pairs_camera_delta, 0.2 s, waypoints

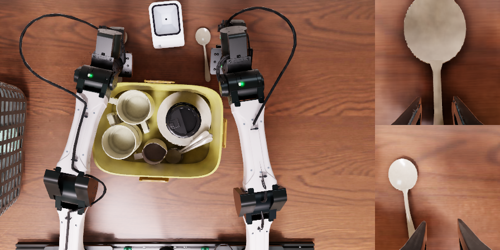R 105 -196 912, -3 -47 88, 100 -1 3, 26. L -199 -194 990, 1 -37 93, 100 7 2, 26. Camera 1018, 1 7 -100

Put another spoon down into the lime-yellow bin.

R: position x=+0 y=+0 z=+0 grip=+1 | L: grip=-26
